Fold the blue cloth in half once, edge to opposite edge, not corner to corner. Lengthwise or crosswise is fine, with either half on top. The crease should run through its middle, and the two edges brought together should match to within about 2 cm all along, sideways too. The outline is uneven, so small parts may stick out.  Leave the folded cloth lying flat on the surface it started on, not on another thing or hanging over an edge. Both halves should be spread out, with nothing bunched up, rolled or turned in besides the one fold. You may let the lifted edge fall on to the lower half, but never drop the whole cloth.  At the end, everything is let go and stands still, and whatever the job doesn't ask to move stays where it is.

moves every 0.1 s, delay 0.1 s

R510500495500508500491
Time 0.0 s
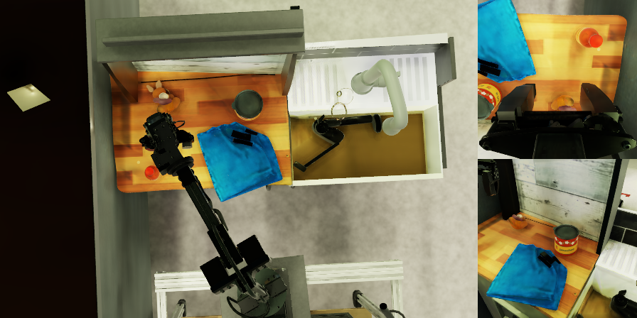C587 R465816273501600494400500494049

R519500490501516500491
R528501487502520500495
R532499486503521500500
R535501486503521500500
R534503486502521500500
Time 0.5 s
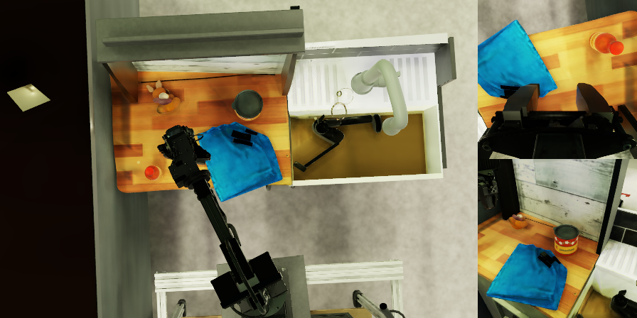C587 R476819266501600493403503524040

R534505486502521500500
R534507487503521500500
R533510487503521500500
R532512487503521500500
R531516488502522500500
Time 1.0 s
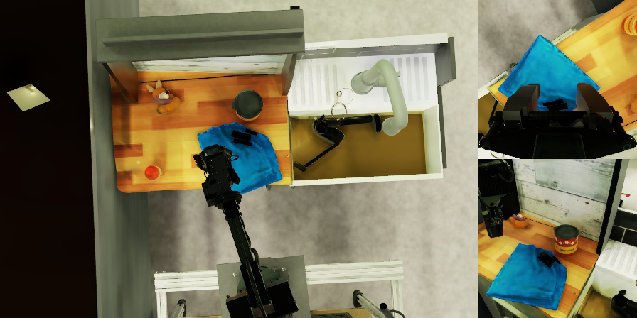C587 R491825259500600495417503556040

R530518488502522500500
R527522489502522500500
R524522490502521500500
R515514494501513500500
R511514496500511499500
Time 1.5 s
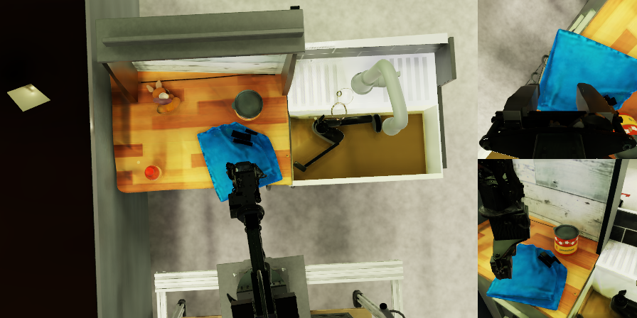C587 R502835254500600497438502579040

R508516497501512499500
R508517496500510500500
R507514497500508500500
R505509498500507500500
R503508498500507500500
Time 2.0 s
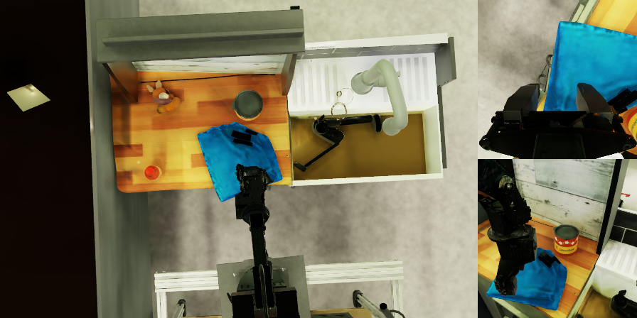C587 R505841253500600499451501587040

R502508499500507500500
R502508499500507500500
R502508499500508500500
R502508498500508500500
R502508499500507500500
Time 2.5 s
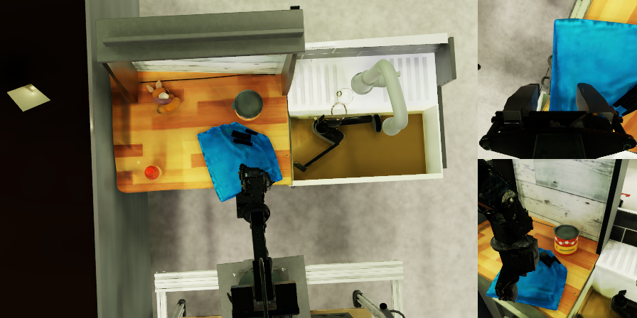C587 R505845253501600500461501592040

R502504499500504500500
R502502499
hold
hold
R500504498
R500506497500503500500
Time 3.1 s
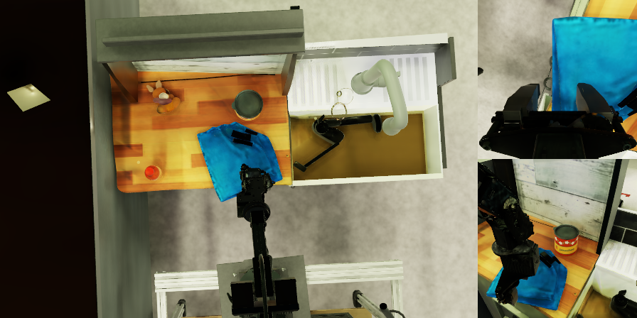C587 R506846253501600500464500593040

R500506497500504500500
R500506499
R500507499
R500506499
R499506499
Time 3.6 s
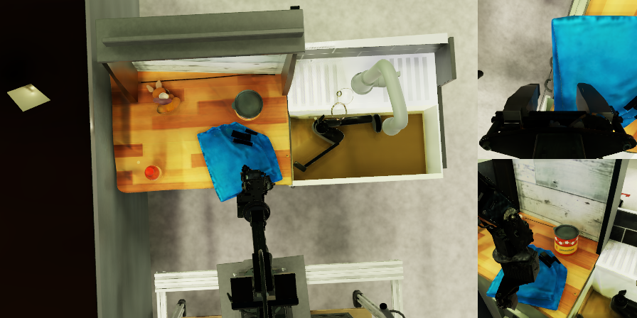C587 R506849252501600500467501594040

R499507500
R500506500
R500507499
R499508499
R499506499
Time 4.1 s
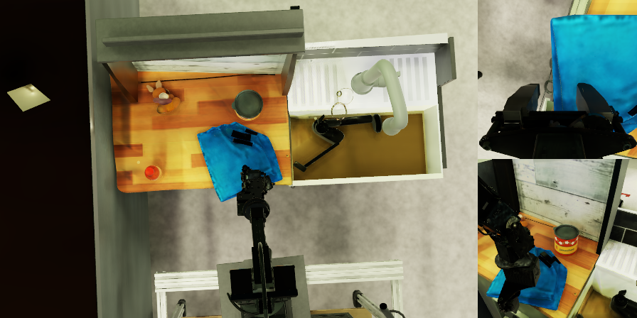C587 R506852253501600500467500594040

R499506499
R499507499
R500500500
R500500500
hold
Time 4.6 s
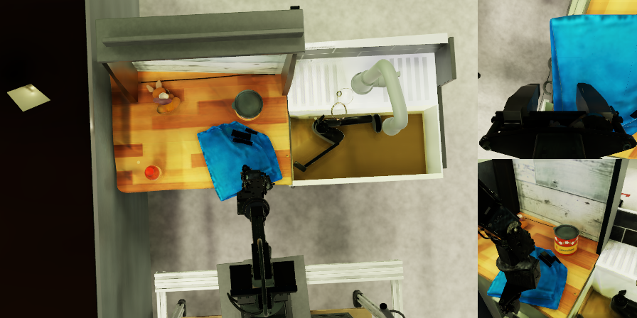C587 R506853253501600501468499595040

hold
R500501499500500500460
R500501499500500500460
R500502498499500500475
R500502499500500500492
R500501500500500500492
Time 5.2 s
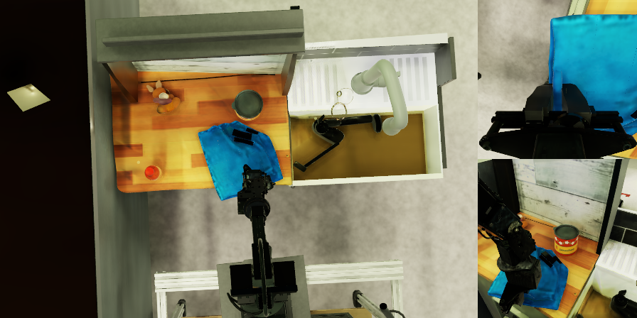C587 R506853253501600501468500595009

R500501500500500500492
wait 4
R500489497
R501477495
R501465499
R499455507503500500492
R494460522504500500492
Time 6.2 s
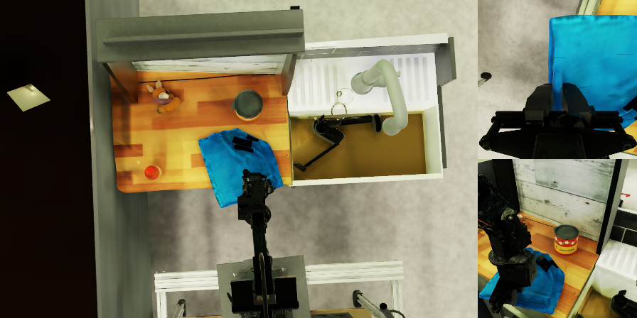C587 R506844250500600496469504595009

R491467535505500500492
R489481538503499500492
R488492536
R490498526
R491504522
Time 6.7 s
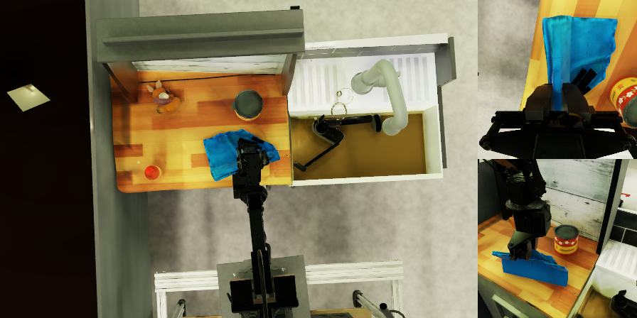C587 R502835267499600501470499595009

R491507522
R492507520
R494505515
R495504512
R496503511
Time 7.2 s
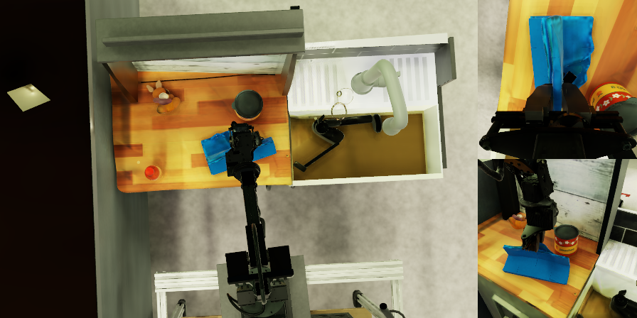C587 R499840275500600499470501595009

R497503509
R497502508
R497501508
R497500508
R497501508
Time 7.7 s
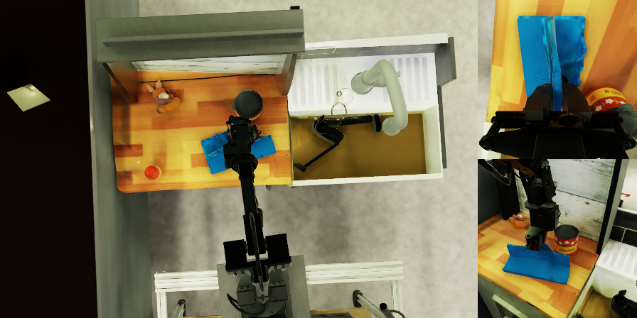C587 R498842278500600498470501595009

R497501508
R498501505
R499500502
hold
R500498502
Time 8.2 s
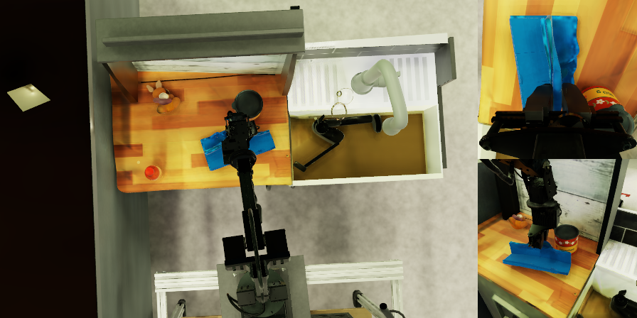C587 R498842280499600500470500595009

R499498502
R500498502
R499498501
hold
hold
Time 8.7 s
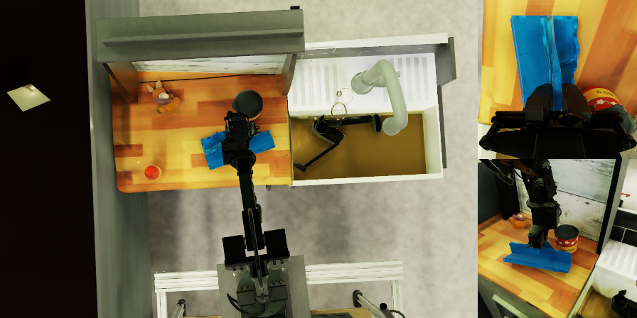C587 R498843280500600500470500595009

hold
R497494496494501497492
R493488492487502495492
R487492496484502495492
R485497501483502495492
R486505503483502496492
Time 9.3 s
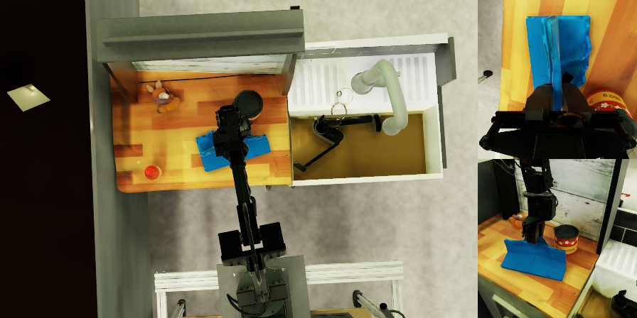C587 R494839278506598479475522594009

R489510504485502496492
R491511503487502497492
R495507502493501499492
R497505502495501499492
R497504502495501499492
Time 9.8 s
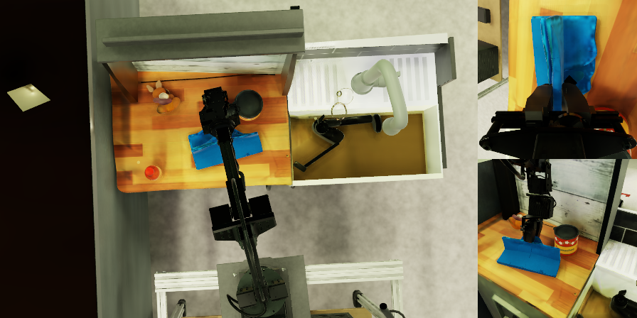C587 R491843280511592462478539589009

R497506501494501499492
R497507500493501499492
R496509501493501498492
R497509500494501499492
R498507498496500500492
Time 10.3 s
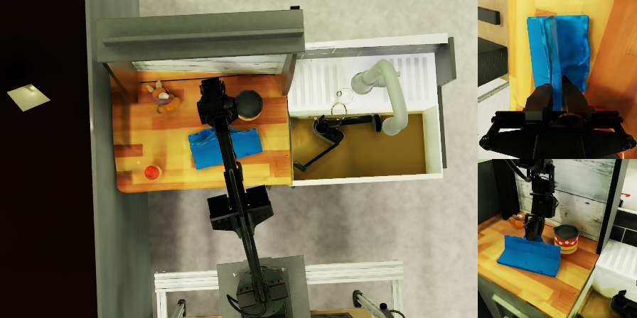C587 R490844282512588455481547586009

R498505498
R498504497
R498504497
R499505497
R498504497
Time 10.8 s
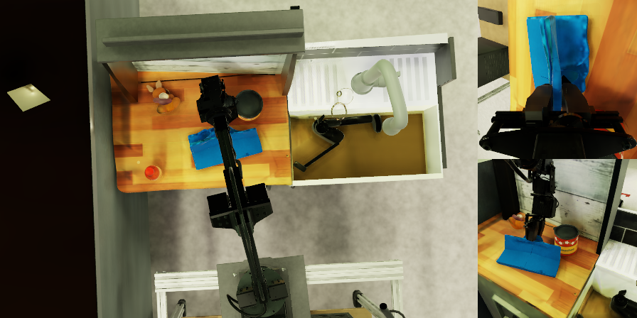C587 R490844282512588454481547586009

R498502498
R499502498
R500502499
hold
R500501495497500499492
R501500491494500499492
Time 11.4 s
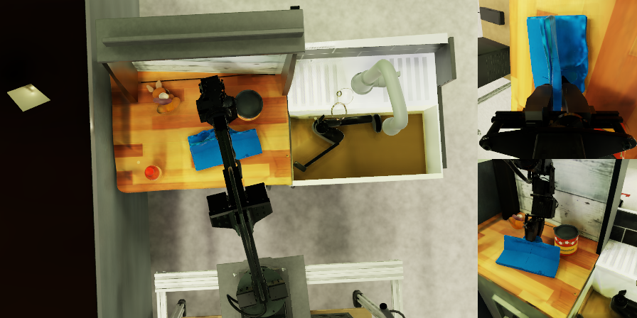C587 R490845281513587453481549585009

R502500490492500498492
R503502490492500498492
R503500497496500499520
R502498502499501499520
R501495506506501501525
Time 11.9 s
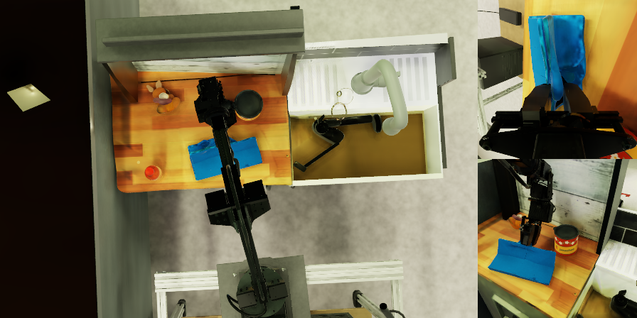C587 R490847277515580442482560578026

R500487510513500503512
R500471509519500504516
R501458507522501505511
R502449503524501506506
R503446501524501506500
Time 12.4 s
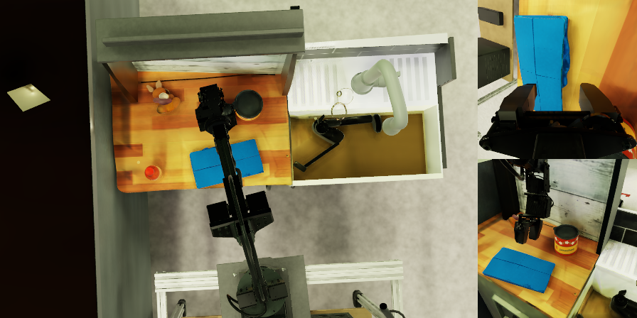C587 R490839278510592462479539590047

R503461501516501503500
R503477504509501501500
R503489503505501501500
R503491503504501500500
R503491503504500500500
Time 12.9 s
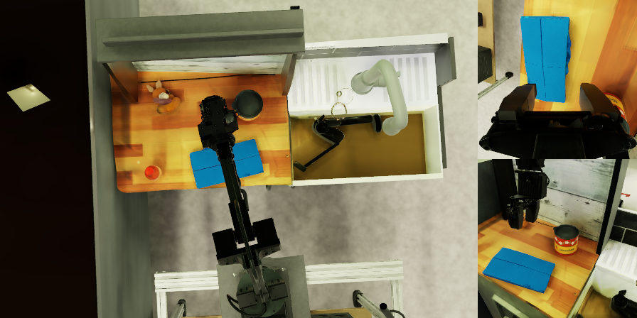C587 R490831278507596473478528594047

R503492503503500500500
R502492503503501500500
R502495502
R501497501
R501498501
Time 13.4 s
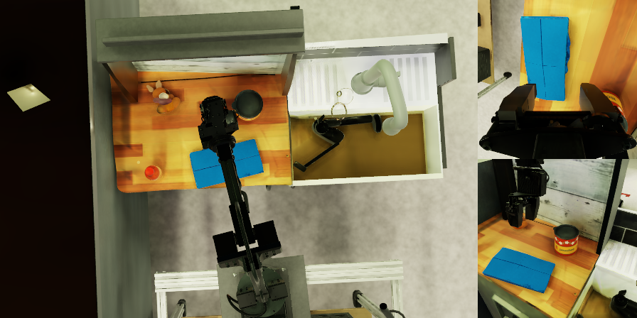C587 R489829278507597475478526594047

hold
hold
hold
hold
hold
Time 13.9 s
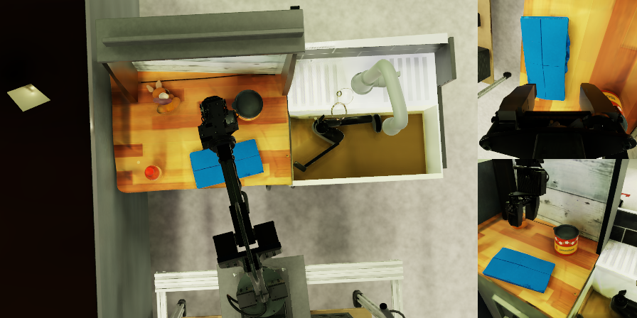C587 R489829278507597476478525594047

hold
hold
hold
hold
hold
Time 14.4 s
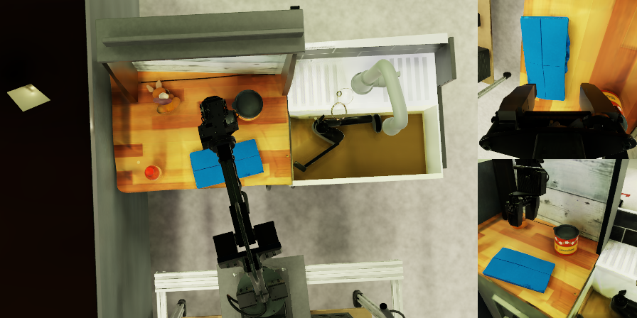C587 R489829278507597476478525594047

hold
hold
hold
hold
hold
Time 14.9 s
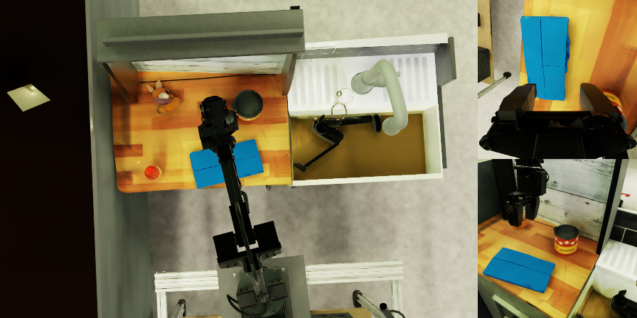C587 R489829278507597476478525594047

done
